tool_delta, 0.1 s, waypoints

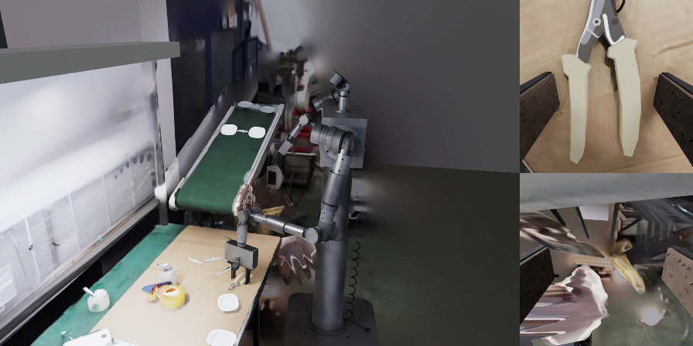R 91 729 2231, -54 83 10, 16 -2 99, 78. L -87 1040 1478, -5 100 -7, -84 0 54, 67. Camera 1053, 0 34 94, 100 0 0

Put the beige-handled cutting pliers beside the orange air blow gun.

R500502500500500500500 L500500500499499500501
